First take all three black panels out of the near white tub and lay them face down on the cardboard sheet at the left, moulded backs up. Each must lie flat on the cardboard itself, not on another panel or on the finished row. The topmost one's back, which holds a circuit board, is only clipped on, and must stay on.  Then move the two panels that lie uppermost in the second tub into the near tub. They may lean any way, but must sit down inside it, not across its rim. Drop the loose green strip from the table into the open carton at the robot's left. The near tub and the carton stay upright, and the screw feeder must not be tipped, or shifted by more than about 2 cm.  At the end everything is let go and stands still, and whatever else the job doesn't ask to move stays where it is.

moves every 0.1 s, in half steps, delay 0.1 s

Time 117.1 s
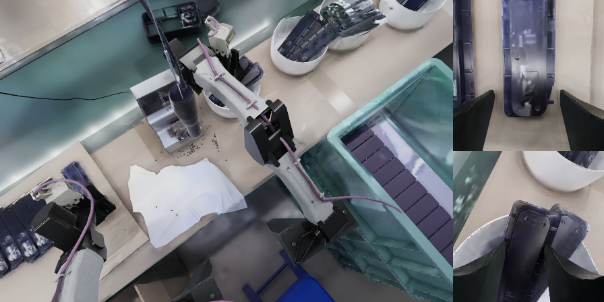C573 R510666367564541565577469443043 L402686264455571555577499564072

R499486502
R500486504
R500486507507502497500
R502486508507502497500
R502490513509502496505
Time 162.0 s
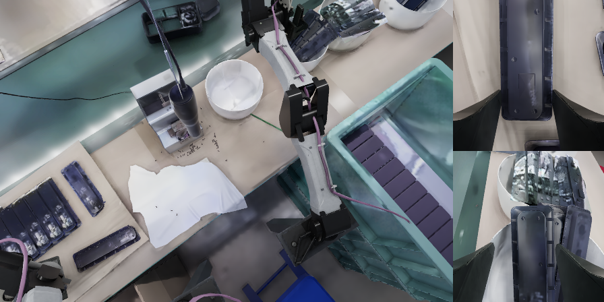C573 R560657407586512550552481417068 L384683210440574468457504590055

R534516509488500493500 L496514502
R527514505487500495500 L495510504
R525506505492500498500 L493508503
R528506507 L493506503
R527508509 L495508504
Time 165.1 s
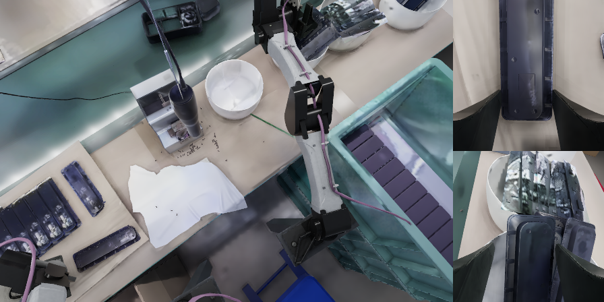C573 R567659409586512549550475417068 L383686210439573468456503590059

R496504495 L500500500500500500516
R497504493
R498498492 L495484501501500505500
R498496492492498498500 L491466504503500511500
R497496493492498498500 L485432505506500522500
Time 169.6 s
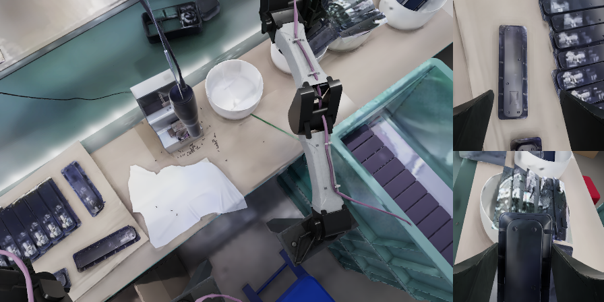C573 R571643408586512549551476417056 L379657211419552472459484590073

R493432491500494496490
R480440486502488497490
R468438483507484500490
R451448473505474503490
R430462472506464506490
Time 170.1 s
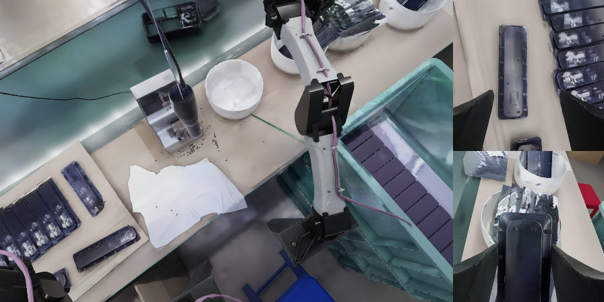C573 R571635406584510554554478419056 L379657211419552472459483590073

R394480467508448507490
R368490463508438510490
R347496453507428509490
R334496450510422511490
R327496446512418512490
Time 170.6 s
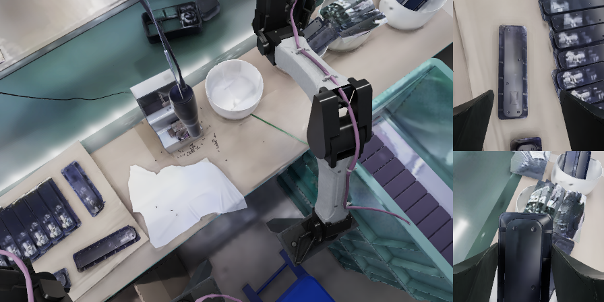C573 R549634396559510580581489442056 L379657211419552472459483590073

R324496444513416513490
R320498442513414513490
R320500439513414513490
R324504440513414513490
R331506439513416513490
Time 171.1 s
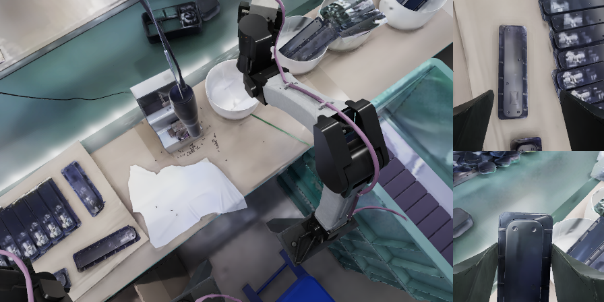C573 R518634385512504599599502488056 L379657211419552472459483590073

R365518450510432511490
R393526457507446509490
R426552468504466505490
R446582477502478504490
R460598485497486501490
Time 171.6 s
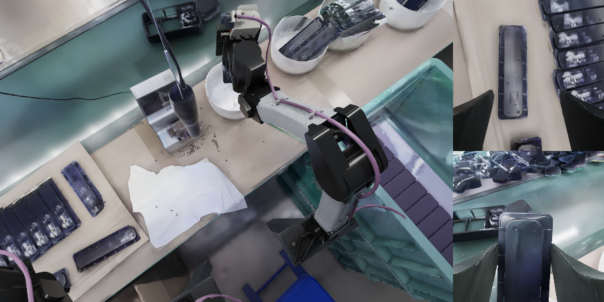C573 R503636379484496599598508516056 L379657211419552472459483590073

R469612489490490494490
R477582488491492495490
R477544488496492500490
R478528489497492501490
R476528490497492501490
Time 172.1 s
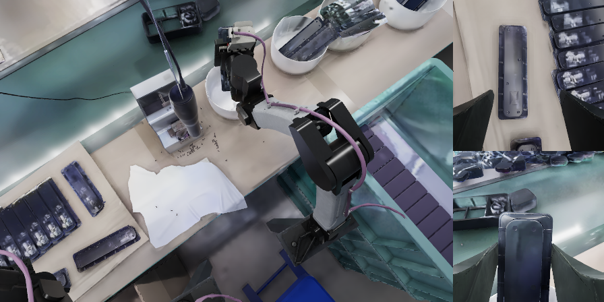C573 R501647378482498598598507518056 L379657211419552472459483590073

R477528491498492499490
R478528489498492499490
R482528491497494498490
R488524493
R495510497
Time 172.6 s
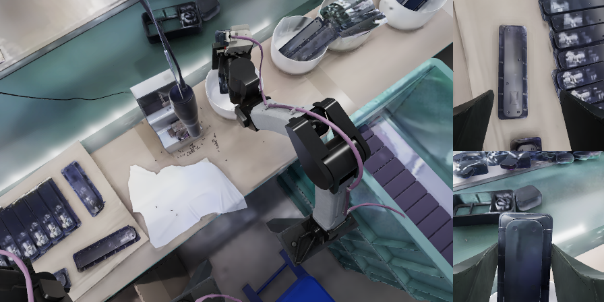C573 R499650377479499598598507521056 L379657211419552472459483590073

hold
hold
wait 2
R499514502499500502490
R499528502498498503490
R497544501
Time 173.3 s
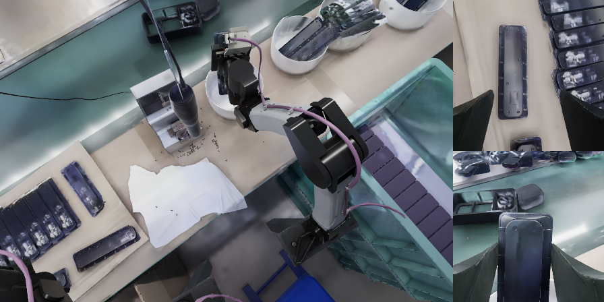C573 R498651377479498598597508522056 L379657211419552472459483590073

R497550501495496501490
R498542503495496501490
R500530504
R502520504
R504516505
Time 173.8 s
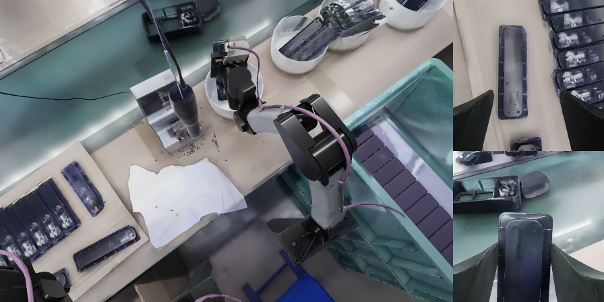C573 R497659377476501597597510524056 L379657211419552472459483590073

R507514504497500501490
R507516504
R507518504
R505520503
R505520503
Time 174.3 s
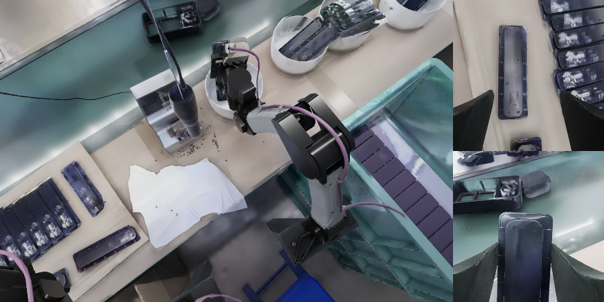C573 R496660377476500597596511524056 L379657211419552472459483590073

R507516504
R507514504
R507514504
R507514504
R503514502
R502514501
R502514501
R502512501
R502512501
R502512501
R502512501
R502512501
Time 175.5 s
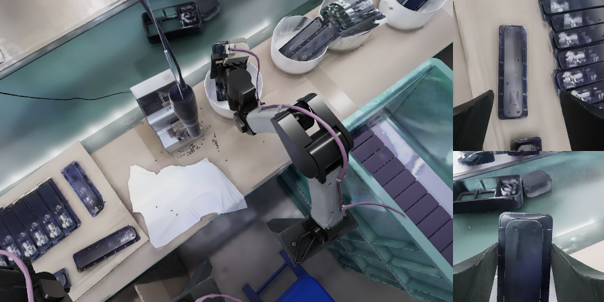C573 R496660377475500597596511525056 L379657211419552472459483590073

R502510501
R503510499
R503510499
R503510499
R503510499
R503508499
R501508498
R501508498
R503506499
R501506498
hold
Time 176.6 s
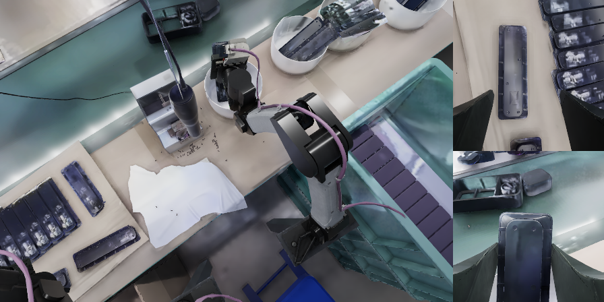C573 R496661377475501597596511525056 L379657211419552472459483590073

hold
hold
hold
R501500498500500500514
R501500498500500500514
R500494500502500501511
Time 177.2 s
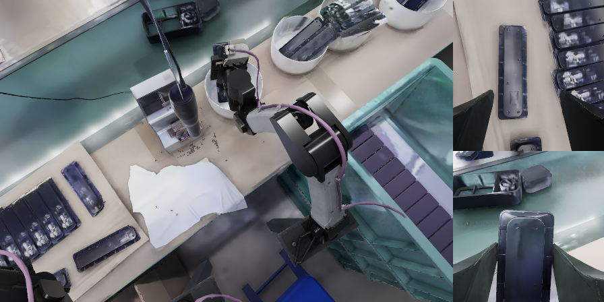C573 R496663377473502596596509526068 L379657211419552472459483590074

R503492499
R503492499
R503492499
R503492499
R504492500
R505480496
R506468490
R511446478
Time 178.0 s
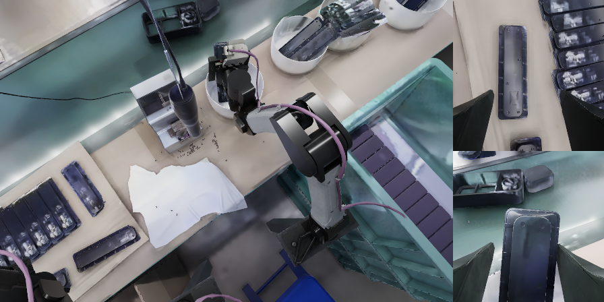C573 R496663377473502596596509526069 L379657211419552472459483590074

R515424471
R529406475502506508500
R538388483502508513500
R571372505497518521500
R603360522491526527500
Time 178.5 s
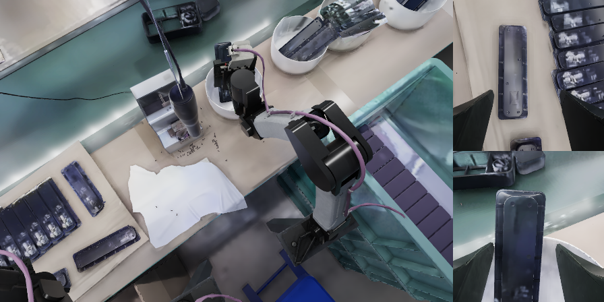C573 R503662370478518596597508521069 L379657211419552472459483590074

R636362541489538533500
R641360552491542539500
R636362558494544541500
R633366558497546545500
R633374558499548544500
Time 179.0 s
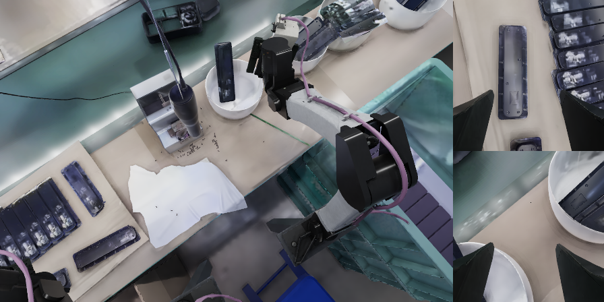C573 R533659373503543590598516489069 L379657211419552472459483590074

R630382559499548544500
R629390561500550542500
R630408563500552542500
R620432560500550539500
R612442558500546535500
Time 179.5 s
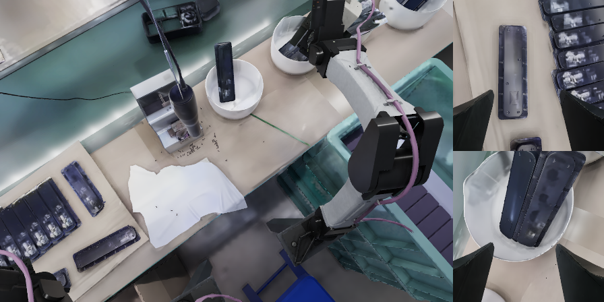C573 R565653379527563573581526447069 L379657211419552472459483590074

R578436553509534528500
R550430549516524521500
R519430539520510514500
R504430533520502510500
R498434527519498507500
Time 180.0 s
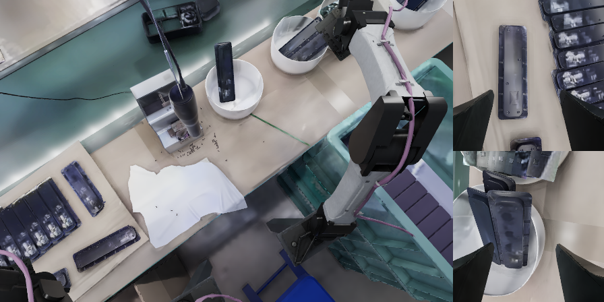C573 R579654383534572561564530429069 L379657211419552472459483590074

R501436526519498504500
R501438526519498504500
R502438524519498504500
R502446520517498503500
R500462512511500502500
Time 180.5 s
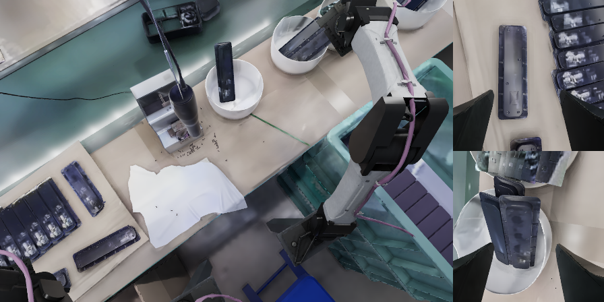C573 R579650386532570564563534430069 L379657211419552472459483590074

R499470506509500501500
R498476503507500500500
R498484499
R499486497
R499486497
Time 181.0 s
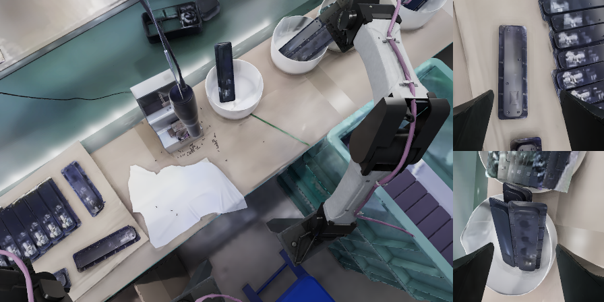C573 R579648387532568565563536431069 L379657211419552472459483590074

R499488497
R499492497
hold
R499504497
R499506497
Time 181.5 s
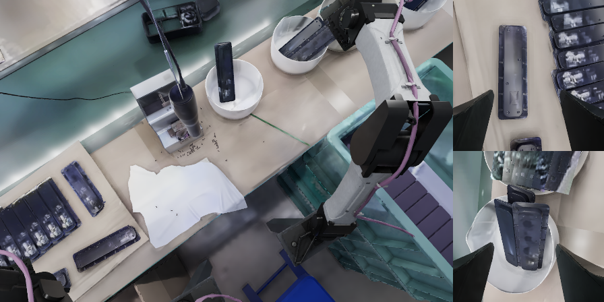C573 R579645387532567567563538432069 L379657211419552472459483590074

R499508497
R499508497
R499508497
R499508497
R499506497
R499504497
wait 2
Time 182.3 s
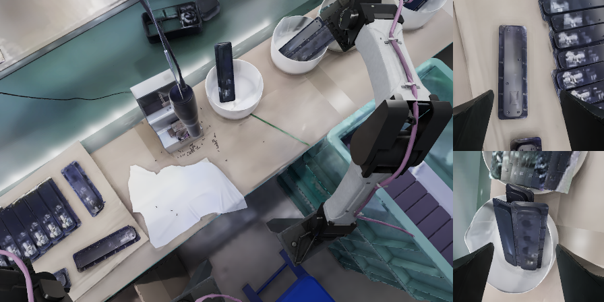C573 R579646387532567566563537432069 L379657211419552472459483590074

hold
hold
R501512510497502498482
R502524520496506495482
R506542534492510490490
R509562547489516487500
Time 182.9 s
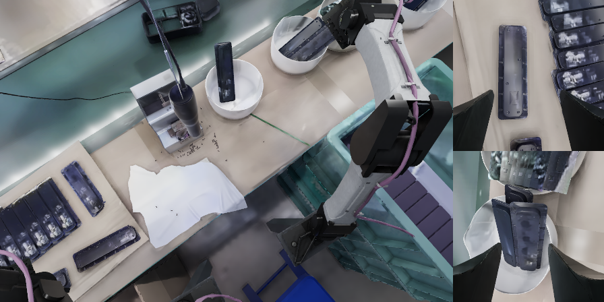C573 R581646388534567566562537431052 L379657211419552472459483590074

R503574541488514488500
R498572534491510492500
R501552526494506494500
R501538526498504496500
R499532525
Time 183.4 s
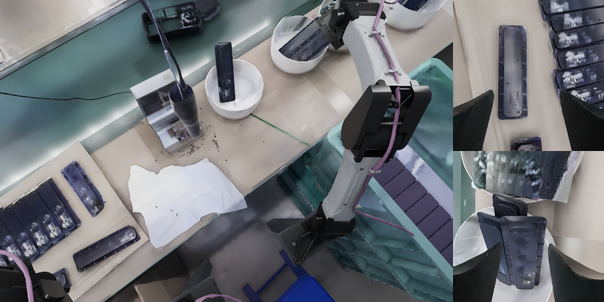C573 R581656392541569560560530426052 L379657211419552472459483590074

R497532524
R497532521
R495532520
R495530520
R496532519
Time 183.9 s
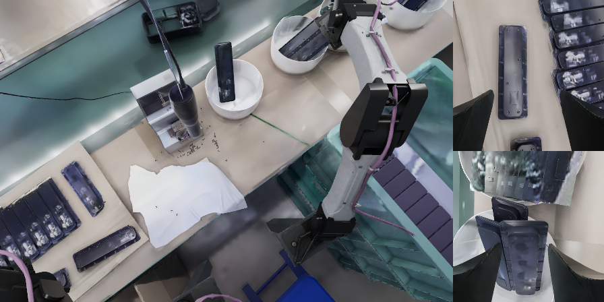C573 R581657393541568560560530425052 L379657211419552472459483590074

R496530519
R495528516
R495528516
R496526514
R496526514
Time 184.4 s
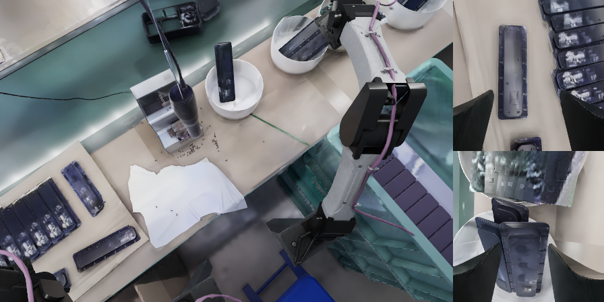C573 R581658394541568560560530425052 L379657211419552472459483590074

R494522510
R496510507
R497500505
hold
hold
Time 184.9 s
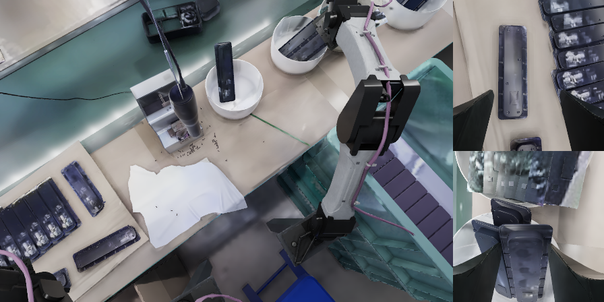C573 R581661396542569560559529425052 L379657211419552472459483590074

hold
hold
R500500500500500500464
R500500500500500500464
R501502498500500500479
R501502498500500500480
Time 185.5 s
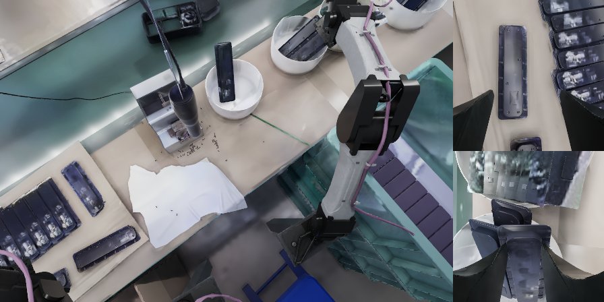C573 R581661396542568560559529425037 L379657211419552472459483590074

R501502498500500500480
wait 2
R504492500
R505480503
R510464506
R513450510
R515428514
R514414515
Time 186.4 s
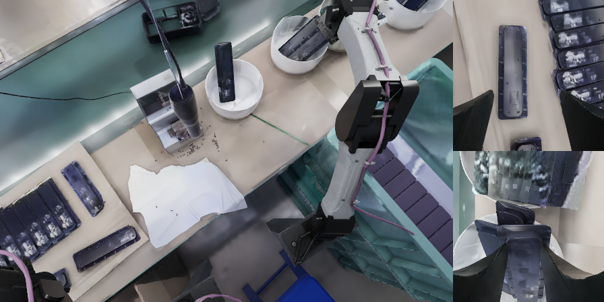C573 R581656396542570558559528424037 L379657211419552472459483590074

R513398513512498500490
R513388510519498500490
R501390498522500499490
R490386489525500496490
R456398472516488489490
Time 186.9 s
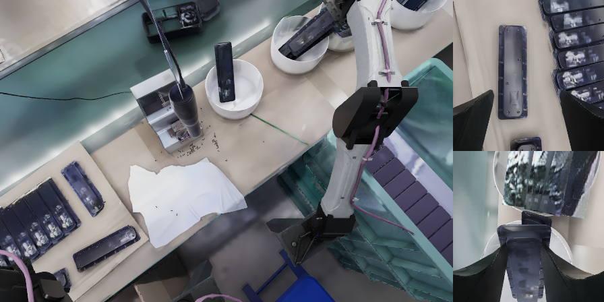C573 R581642399542565563559533427037 L379657211419552472459483590074

R424394455508478479490
R380408440500468469490
R356434433493462465490
R356456426488462462490
R367464426486464461490
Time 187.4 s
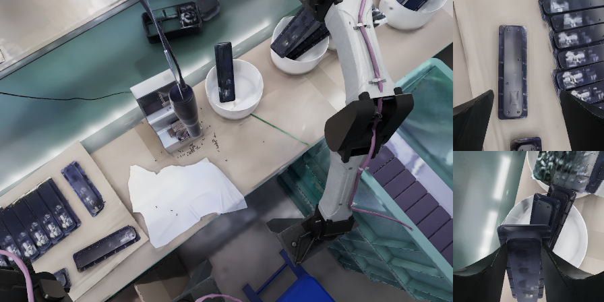C573 R555632392537560571578522441037 L379657211419552472459483590074

R375462425487466460490
R377454429490466459490
R385452439494468464490
R394464455497470466490
R428514469490480471490
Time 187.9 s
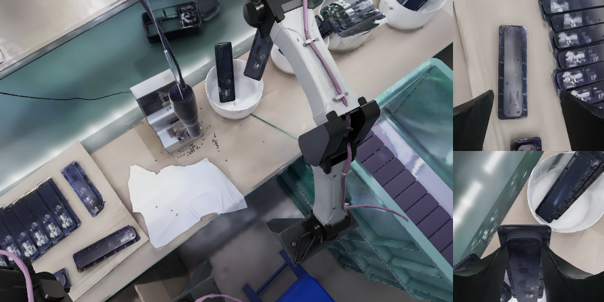C573 R527629379532559574592500461037 L379657211419552472459483590074

R453552481483488474490
R480576490480496479490
R493584496481500484490
R499566497487500490490
R501554494489500491490
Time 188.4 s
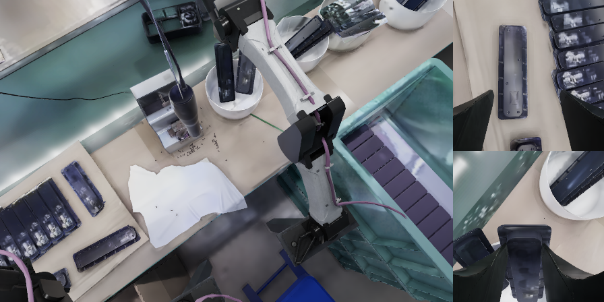C573 R517643376534564569594482470037 L379657211419552472459483590074

R501534494492500493490
R501520494496500495490
R501510494
R501506494
R503502495
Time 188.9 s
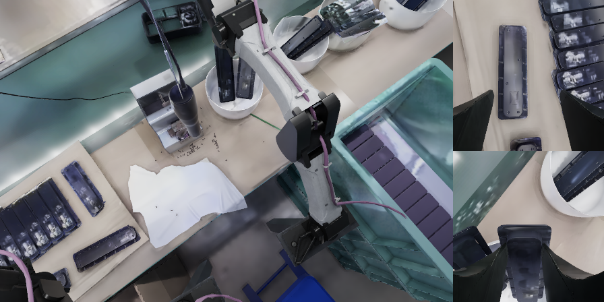C573 R517647376535565568594480471037 L379657211419552472459483590074

R504502493
R504502493
R502496497
R501488498
R503488499
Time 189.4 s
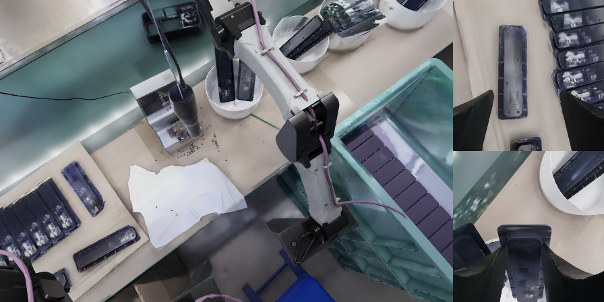C573 R517649375536565567593478471037 L379657211419552472459483590074

R502488501
R500490500
R500490500
R500502500
R500516500
R502528497
R502528492
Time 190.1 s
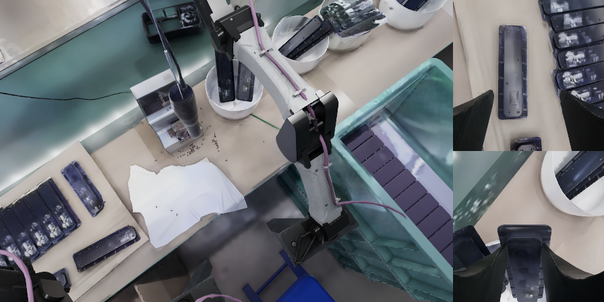C573 R517653376536565567593478471037 L379657211419552472459483590074

R501514494
R501504494
R500496496
R500494496
R499492497
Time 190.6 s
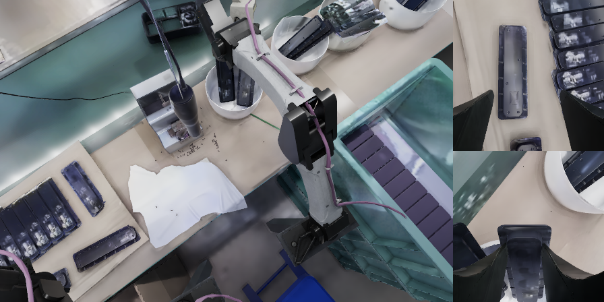C573 R517659375537565566593477471037 L379657211419552472459483590074

R499492497503502502490
R499490497
R499492497
R499492497
R501492498
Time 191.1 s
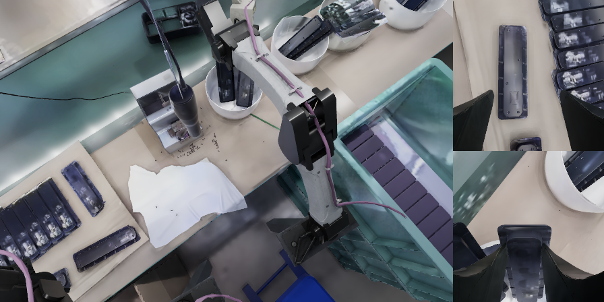C573 R517660375537565566593477470037 L379657211419552472459483590074

R501490498
R501490498
R501490498
R501490498
R498490499
R500490500
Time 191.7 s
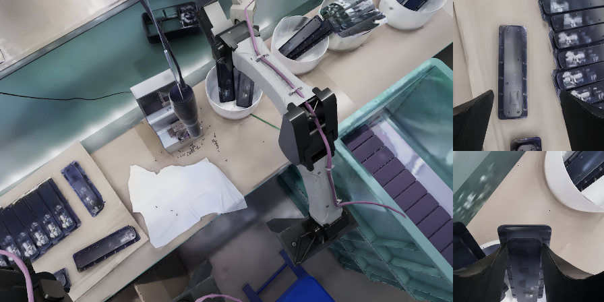C573 R517660375537565566593478470037 L379657211419552472459483590074

R500490500
R500492500
R500496500
hold
hold
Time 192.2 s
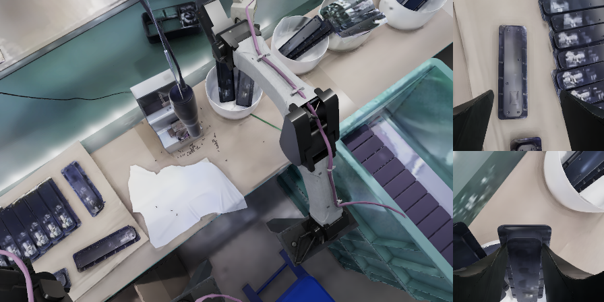C573 R517658375537565567593479470037 L379657211419552472459483590074

hold
R500502500500500500515
R500502500500500500515
R500502500500500500512
R498504499
R498506499
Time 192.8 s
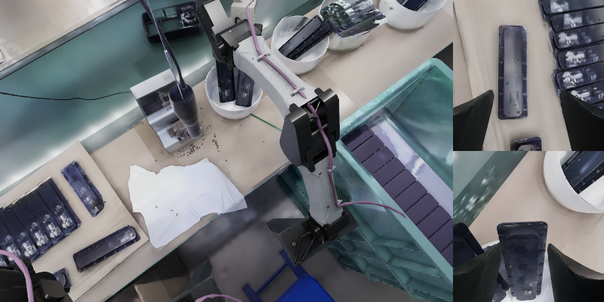C573 R517658375537564567593479469051 L379657211419552472459483590074

R498506499
R498506499
R500504500
R496490495
R493478491
R490450482
R482420483
R487418478507496504500
R495430474506494506500
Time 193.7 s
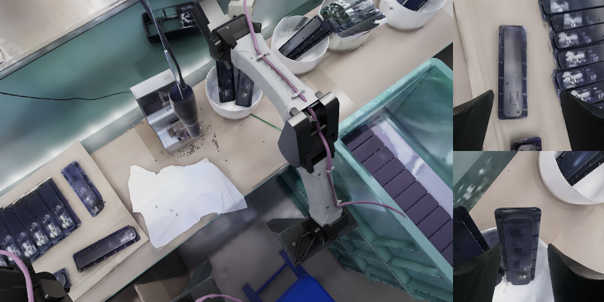C573 R515651370537565566593477471051 L379657211419552472459483590074

R517458456492476502500
R531480444481458500500
R545502429469438498500
R554516418460424497500
R562528416455418497500
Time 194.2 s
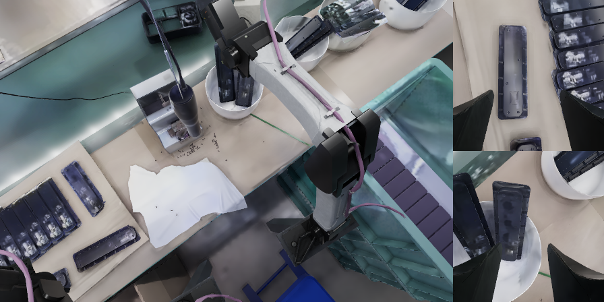C573 R521644357519571568597478495051 L379657211419552472459483590074

R557534415457412498500
R545546417458408500500
R537552418457404502500
R534574420457404505500
R536594417457404505500
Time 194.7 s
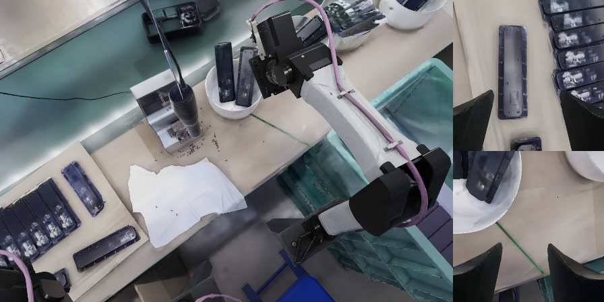C573 R535652340492587549587481546051 L379657211419552472459483589074

R528604421458408508500
R522602432463412511500
R511576451474428512500
R503558464479444511500
R496538479485464510500
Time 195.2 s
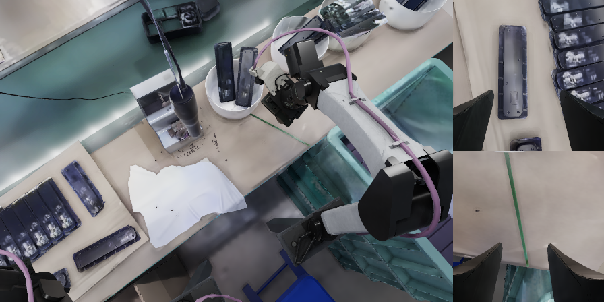C573 R542667329477594524560494579051 L379657211419552472459483589074

R494530487488478509500
R496526491488488509500
R497526489487492506500
R498524492487494506500
R498524492487496506500
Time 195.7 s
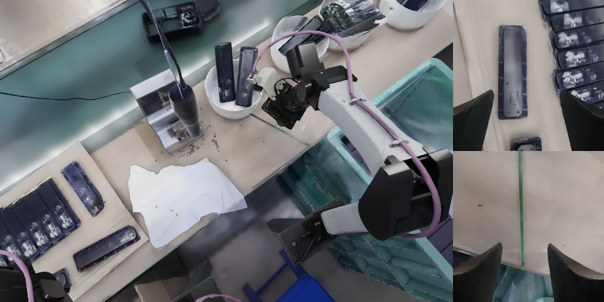C573 R541669327473594520551496586051 L379657211419552472459483589074

R498518492490496506500
R498508496495498504500
R497502498
hold
hold
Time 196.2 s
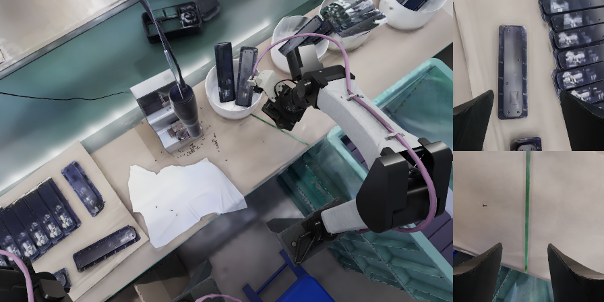C573 R541671326470594516550501587051 L379657211419552472459483589074

hold
hold
hold
R502516501499500497482
R502532501498500496482
R499556502495502492490
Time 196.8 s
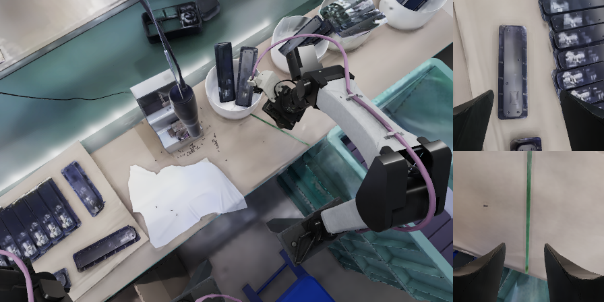C573 R541673326470594515550502587033 L379657211419552472459483589074

R498568503496502488500
R499564502497502489500
R502552501499504490500
R497536501501502494500
R496528500
